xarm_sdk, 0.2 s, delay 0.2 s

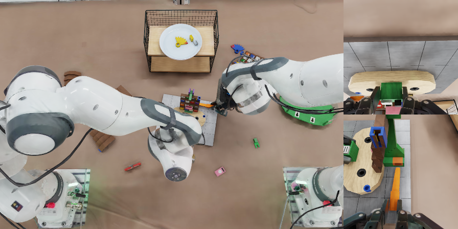R 348 -137 39, 10 50 -86, 98 -19 0, 15. L 271 -10 49, 70 -14 -70, 20 98 1, 35. Camera -41 28 1065, 32 2 -95, -1 -100 -3
right.set_servo_cartesian([347.9, -137.1, 39.2, -180.0, -30.5, 79.0])
right.set_gripper_position(156)
left.set_servo_cartesian([271.2, -10.0, 48.6, 179.5, 45.6, 168.0])
left.set_gripper_position(355)

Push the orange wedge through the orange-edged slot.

right.set_servo_cartesian([349.6, -129.5, 35.3, -178.4, -31.4, 78.8])
right.set_gripper_position(2)
left.set_servo_cartesian([271.3, -11.0, 44.7, 179.5, 45.1, 167.9])
left.set_gripper_position(0)
